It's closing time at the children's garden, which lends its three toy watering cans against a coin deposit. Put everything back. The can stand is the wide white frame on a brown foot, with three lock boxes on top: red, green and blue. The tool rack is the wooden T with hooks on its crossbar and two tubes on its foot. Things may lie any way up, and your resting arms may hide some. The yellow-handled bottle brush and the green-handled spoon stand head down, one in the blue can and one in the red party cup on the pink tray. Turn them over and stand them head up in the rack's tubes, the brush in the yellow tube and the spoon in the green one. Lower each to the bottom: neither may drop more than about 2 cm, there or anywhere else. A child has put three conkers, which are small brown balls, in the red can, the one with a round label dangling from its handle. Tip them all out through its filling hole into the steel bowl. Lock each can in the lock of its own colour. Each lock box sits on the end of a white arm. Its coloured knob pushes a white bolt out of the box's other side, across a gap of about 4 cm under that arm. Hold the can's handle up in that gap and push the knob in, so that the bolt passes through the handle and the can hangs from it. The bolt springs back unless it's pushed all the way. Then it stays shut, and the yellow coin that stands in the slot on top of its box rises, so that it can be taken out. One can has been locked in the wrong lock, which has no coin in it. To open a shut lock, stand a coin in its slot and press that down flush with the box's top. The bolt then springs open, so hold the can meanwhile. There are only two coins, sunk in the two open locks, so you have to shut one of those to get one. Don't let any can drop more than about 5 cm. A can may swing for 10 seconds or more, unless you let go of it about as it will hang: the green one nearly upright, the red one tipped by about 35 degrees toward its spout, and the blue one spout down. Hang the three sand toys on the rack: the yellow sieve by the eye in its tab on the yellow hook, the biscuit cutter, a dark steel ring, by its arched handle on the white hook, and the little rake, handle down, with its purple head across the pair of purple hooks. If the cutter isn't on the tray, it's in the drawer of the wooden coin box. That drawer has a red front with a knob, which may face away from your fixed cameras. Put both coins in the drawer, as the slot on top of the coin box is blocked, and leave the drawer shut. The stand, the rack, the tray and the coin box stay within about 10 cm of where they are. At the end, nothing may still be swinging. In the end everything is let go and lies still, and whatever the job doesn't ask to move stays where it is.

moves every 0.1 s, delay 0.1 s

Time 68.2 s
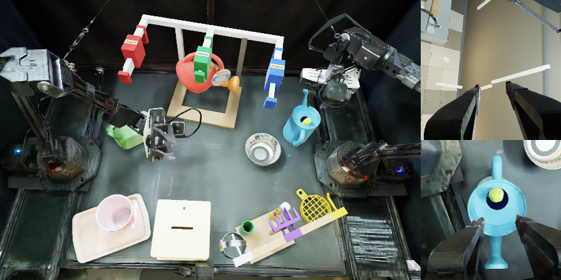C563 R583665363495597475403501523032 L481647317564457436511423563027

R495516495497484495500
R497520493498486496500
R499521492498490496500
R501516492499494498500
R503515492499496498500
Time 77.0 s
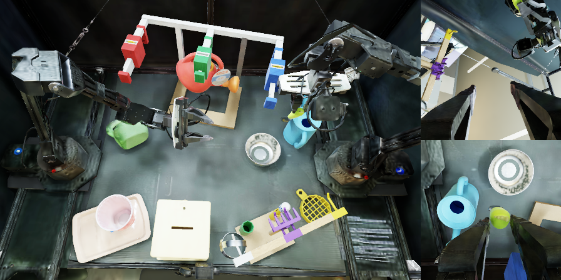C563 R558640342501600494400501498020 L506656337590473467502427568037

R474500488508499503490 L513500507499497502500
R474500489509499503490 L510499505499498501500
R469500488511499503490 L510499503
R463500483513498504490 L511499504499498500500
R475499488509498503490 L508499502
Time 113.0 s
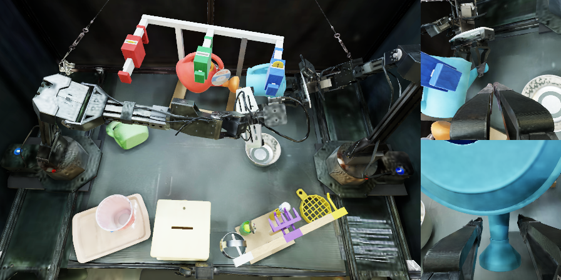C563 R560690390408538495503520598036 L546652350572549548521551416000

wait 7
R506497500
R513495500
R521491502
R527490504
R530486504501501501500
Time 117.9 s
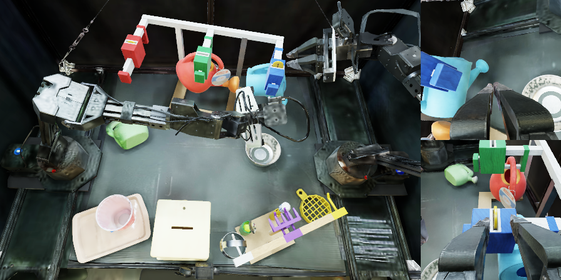C563 R554630379408534517518499598020 L546652350572549548521551417000

R494507499
R494507499
R493508499
R492508498
R495508498
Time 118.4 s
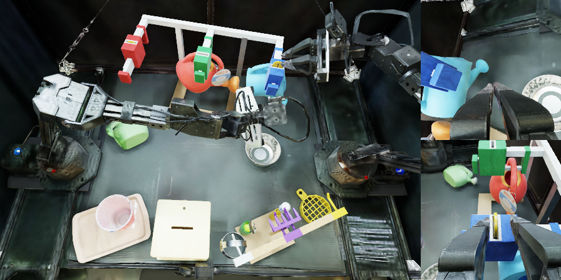C563 R550631380408534517518499598020 L546652350572549548521551417000

R498506498
R500506498
R501504497
R501505497500499499494
R500503497500499499494
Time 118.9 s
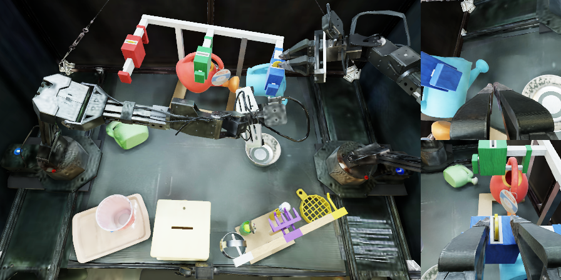C563 R549632380408534517518500598019 L546652350572549548521551417000

R500501498500499500490
R501501499500500500492
R501500499500500500493
R500500500500500500495
hold
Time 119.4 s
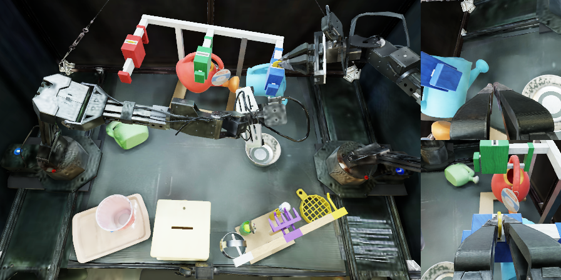C563 R549633379408535516517500598003 L546652350572549548521551417000

hold
hold
R500500500501500500504
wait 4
R500494500 L493497501495501499500
R500489500 L486493503491502497500
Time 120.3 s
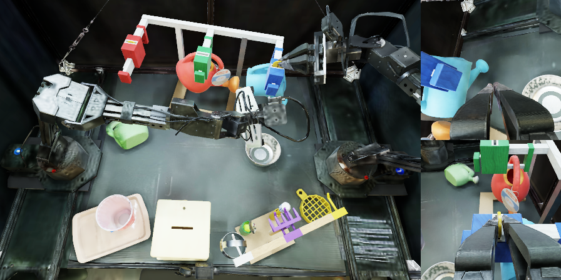C563 R549633379408534516517500598003 L545652350572550548521550416000

R500482500 L475488507486502495500
R500475500 L468487510482502494500
R491476504499499499500 L464486509481502492500
R482481507496498498500 L462488508482503491500
R481487508496498498500 L471492504487503493500
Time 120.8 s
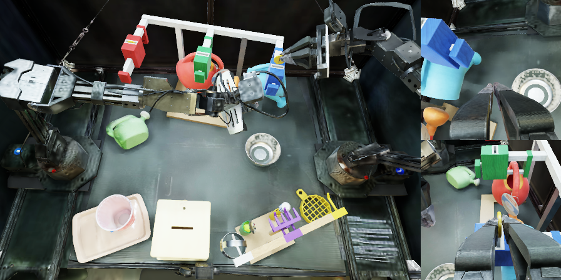C563 R548628379408536515517502599003 L533646354578552534521528406000

R475490509498499498500 L471492506490502493500
R468491512499500498500 L469494506492502493500
R463491512499499498500 L466491508492502491500
R461492511 L466491514496501491540
R461493512 L466493515499501492540
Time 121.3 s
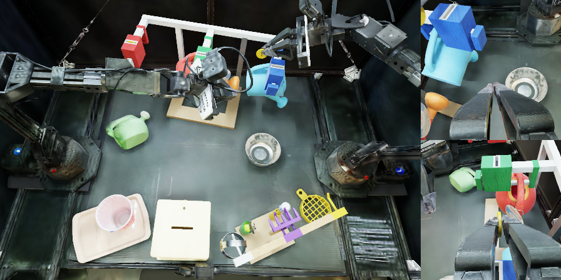C563 R535626383409541511515506599003 L519639357586545524521512403005

R461493511501502500500 L466494515502501493530
R474492507 L478499511502501496511
R474491507503502502500 L479500512505500498500
R470493509504502502500 L476502516508500500500
R462493508504502503500 L471499521510500499500
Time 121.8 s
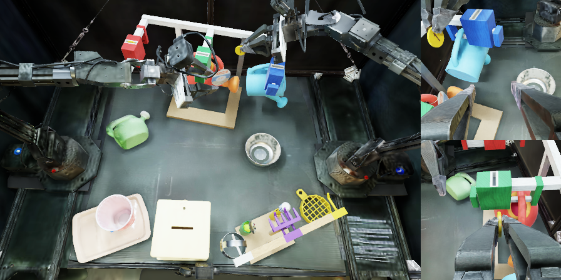C563 R523627386410542512516506599003 L507634363590536525521514403039

R473491504503501503500 L481502516506500500500
R475492504503502503500 L482505518507498502500
R473492505503502504500 L480506521509497505500
R470493505504502504500 L477506525511497506500
R472493502504501504500 L477509530509495510500
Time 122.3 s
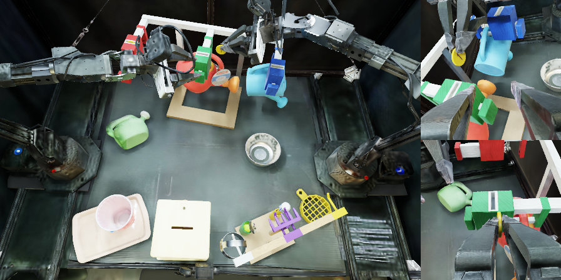C563 R508630389410541515518504598003 L494630372589531532523532408039

R475492502504501504500 L478512532506494513500
R479491503503501504500 L481513529504494513500
R483492502503501504500 L484512530500494514500
R484495500503500504500 L485513533496495517500
R490493500502500503500 L492513524495496513500
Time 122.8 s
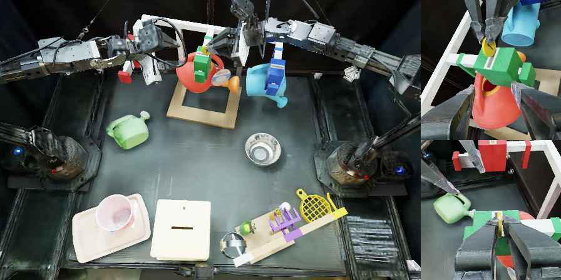C563 R499631389409538517519502598003 L483631384581540542523545414039

R495490501502501503500 L497519522491498513500
R498487500502500502500 L502523520488501516500
R499486500502500503500 L504526524484503517500
R499486500502500502500 L506525523484504515500
R500486500 L508520516487504510500
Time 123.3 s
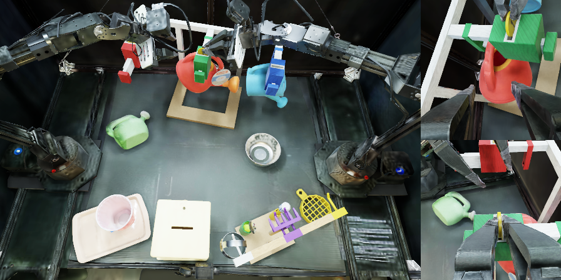C563 R497633389409537518519501598003 L478635394569561538514541410039

R500489500 L509518512489504507500
R500491499 L510516511491505505500
R500494499 L509516511492505505500
R501494499 L508515510492503504500
R501497499 L509514509493503503500
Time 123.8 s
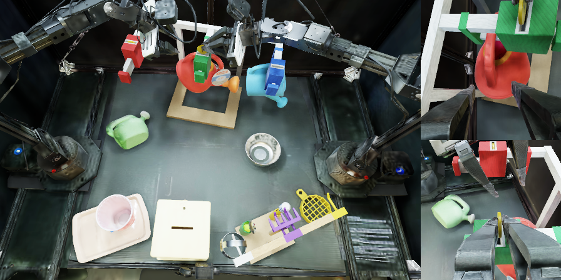C563 R496630390408536518519500598003 L479639400564573524503529404039

L509513508493504502500
L508514508493504502500
L508513508494503502500
L507512507494502502500
L507511504496502501500
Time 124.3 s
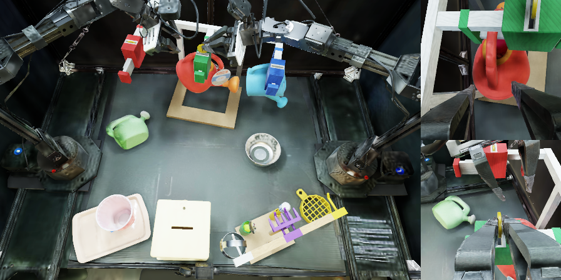C563 R497629389408535518519500598003 L480641402563576517498524403039

L507510503497501501500
L506510503
L506509502
L506510502497500501500
L505506502
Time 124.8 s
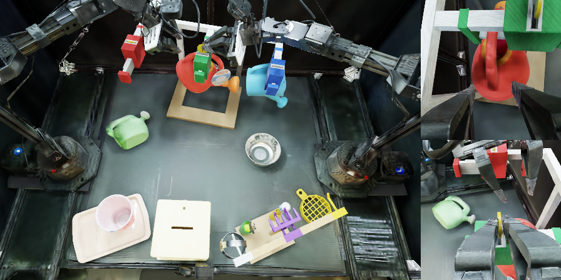C563 R497629389408535518519500598003 L481642403562577515496522402039

L503504501
hold
hold
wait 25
L506508502
L513516503
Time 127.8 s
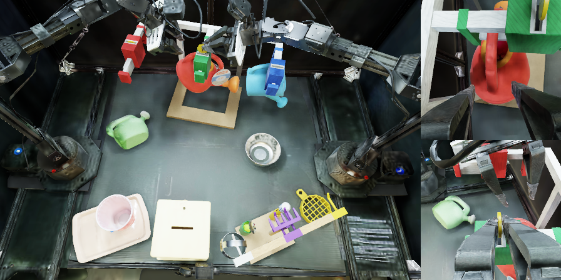C563 R497630389408535518519500598003 L482644403562577514496520402039

L517521503
L517521500
L514517498
L511515497
L508514498
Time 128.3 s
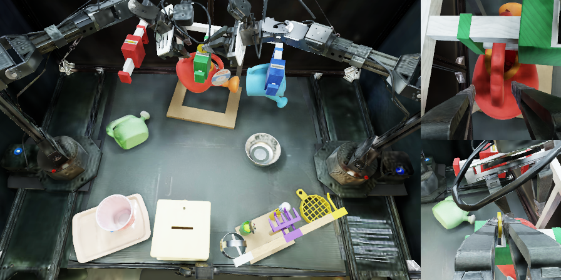C563 R497630389408535518519500598003 L488650406562577514497521402039

L508513498
L507512497
L505510497
L505509496
L505510497
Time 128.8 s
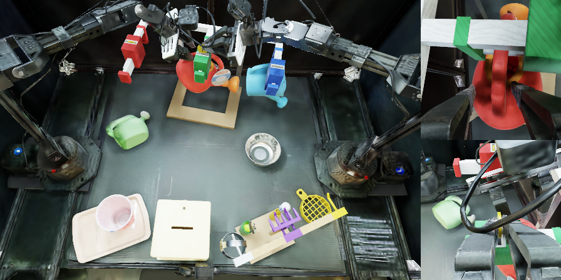C563 R497630389408535518519500598003 L490654406562577514497521402039

L506511497
L504507496
L502505496
L501504496
L501503496
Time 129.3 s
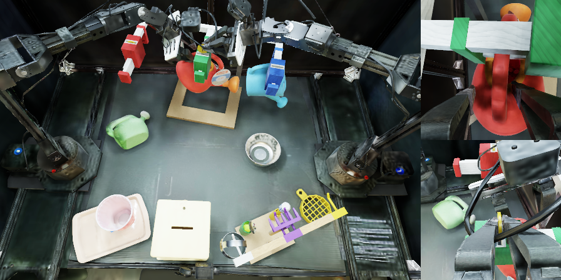C563 R497630389408535518519500598003 L491655407562577514497520402039

L501504496500502500461
L501504496500501500461
L501503497500501500474
L500502497500501501485
L500502498500501501485
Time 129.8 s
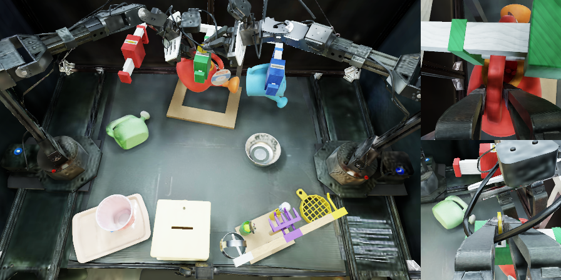C563 R497630389408535518519500598003 L492656406563576514497520402016

L500502497500501501485
L500502498
L500501498
L500501498
L500501498
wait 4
R500501500
R500502499
R500503499
R499505499
R500505498
R500507499
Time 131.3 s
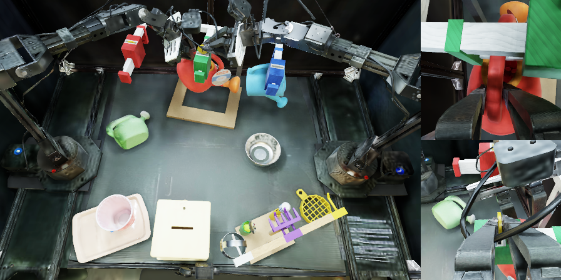C563 R497630389408535518520500598003 L492656406562577514496521402015

R499509499
R499508499
R499508499
R499506499
R499505499
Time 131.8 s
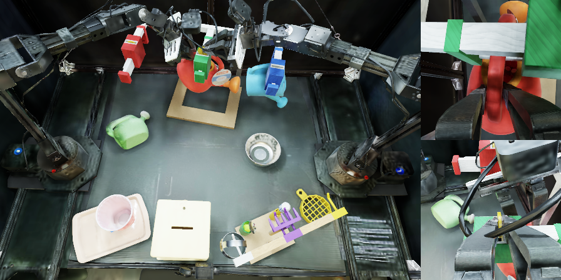C563 R497632389408534519520500598003 L492656406562577514496521402015

R499504499
R499505499
R499505499
R499504499
R499503499
R499503499
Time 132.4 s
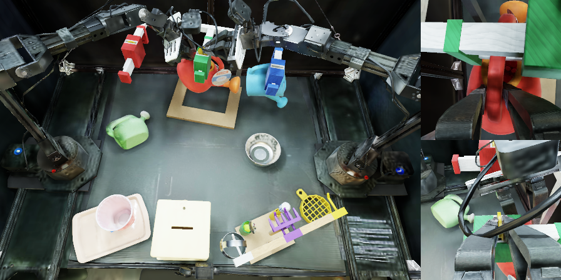C563 R497632389408535519520500598003 L492656406562577514496521402015

R499502499
R499502499
hold
hold
hold
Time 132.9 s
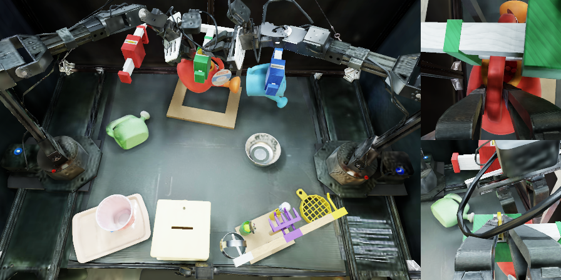C563 R497633389408535518520500598003 L492656406562577514496521402015

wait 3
R500499499500500501514 L500498500
R500500499500500500511 L499497501
R498494500500500500507 L500496501
R498488503 L499497501
R497485504 L500497501
R497484505 L500496502
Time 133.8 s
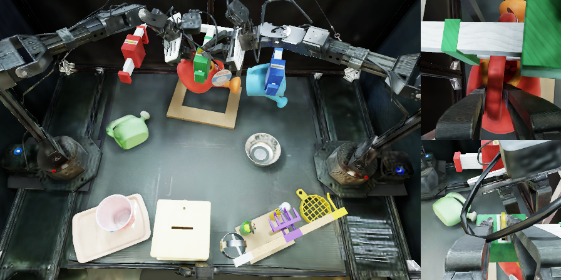C563 R496633388408536518519500598013 L492656405562577513496520402015

R497489504501501501495 L500496502
R499491503500501502495 L500496502
R499492503500501502494 L501496501
R499492503500501502495 L500497502
R499492503501500501495 L500497502
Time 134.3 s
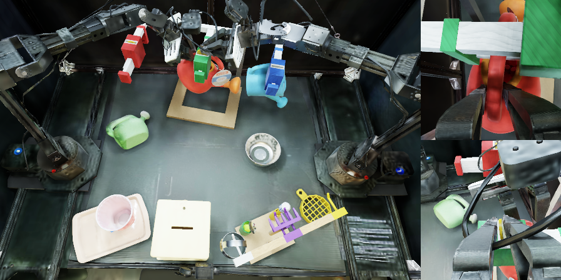C563 R495631389408536518519500598003 L492656405562578513496520402015

R499493503 L500497502
R499494501 L501498502
R500497503 L500497502
R501499502 L500497502
R501503501500501501504 L500498502
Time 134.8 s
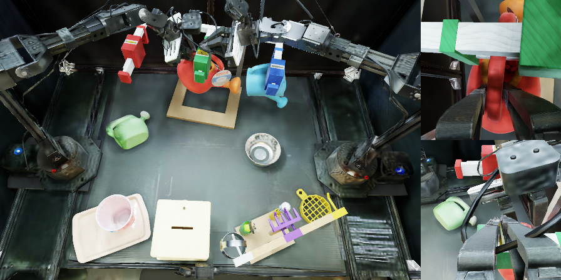C563 R495629389408535518519500598000 L492656405562578513495520402015

R501507502 L500498502
R501512501
R502516501
R502518500
R501519500
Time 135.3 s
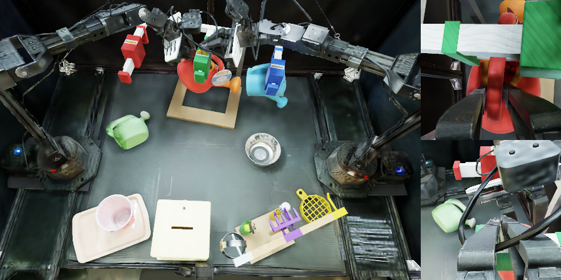C563 R495630389407533519520500598000 L492656405562577513496520402015

R502519500
R502522499499500497500
R502521499499499496500
R502520500499499496500
R502519499499499496500
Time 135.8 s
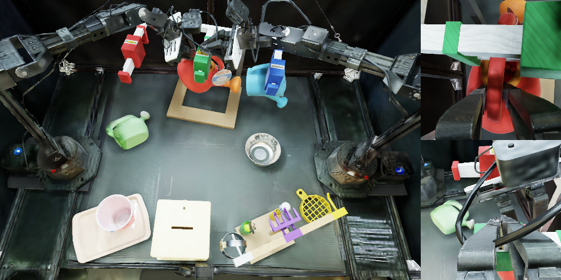C563 R495631390407531519520500598000 L492656405562577513496520402015

R502517498499499497500
R505510499499499496500
R506503498499499496500
R507496498499500497500
R506488498
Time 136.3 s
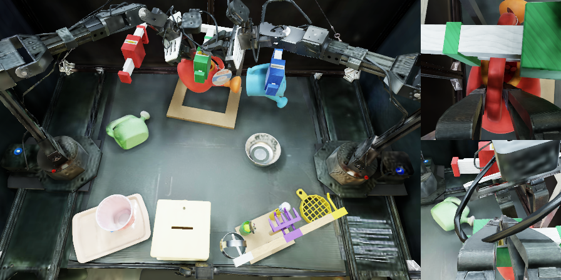C563 R496632390408534519520501598000 L492656405562577513496520402015

R505487497
R505483498
R505480499
R504479500
R504478500502500502500
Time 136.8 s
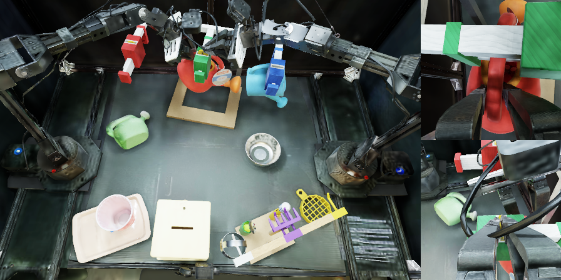C563 R497631388409537517519501598000 L492656405562577513496520402015

R503481501
R504481501502500503500
R505480501502501503500
R505480502501501503500
R504483503501501502500
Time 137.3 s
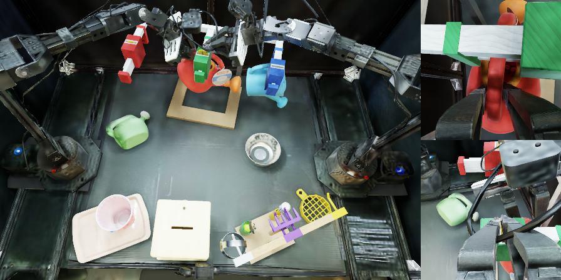C563 R497628387409537516518501598000 L492656405562577513496520402015

R503486504501501502500
R503486504502501503500
R503488504501502503500
R503489504502502502500
R503490503
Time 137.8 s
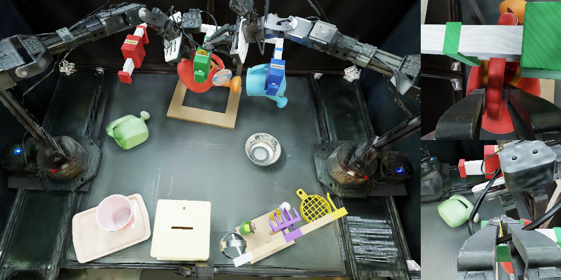C563 R498626388408536517518501598000 L492655405562577513496520402015

R501493501
R501497502
hold
hold
hold
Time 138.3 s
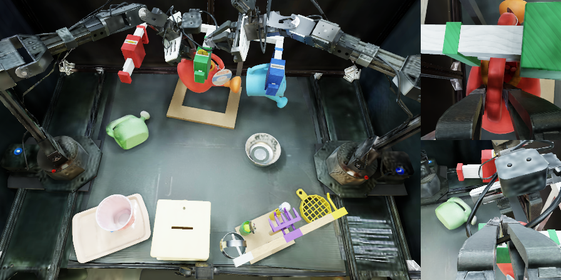C563 R498624388408535518519500598000 L492656405562577513496520402015

hold
R499501500499500497500 L500499500
R498504500498500494500 L500497500
R495509500498499487500 L499497500
R492515500497498482500 L500497500
R492517501497498480500
R491517498498498481500
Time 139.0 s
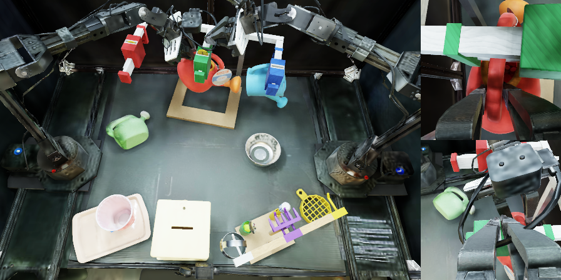C563 R498625390414549518521502598000 L492655405562577513496520402015

R493515498499498484500
R493514497499498487500
R495513497499498492500
R496515496500499496500
R496516496
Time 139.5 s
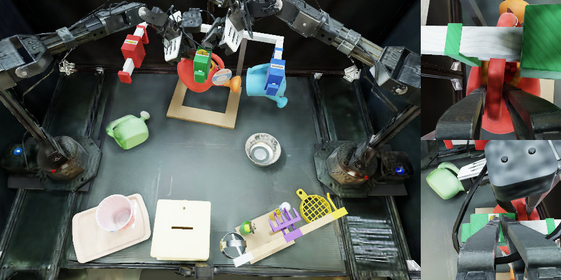C563 R496629391424563516521500598000 L492655405562577513496520402015

R496518495
R497516494499498498500
R498516494499498498500
R498517494499498498500
R498518494499498498500
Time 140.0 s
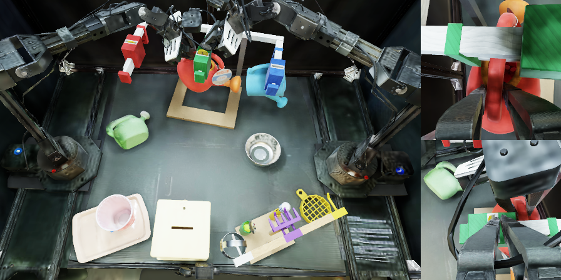C563 R496632391424563517522500598000 L492655405562577513496520402015

R498517494500498498500
R498519494499498498500
R498518493499498497500
R498515492499498497500
R498514491499497497500
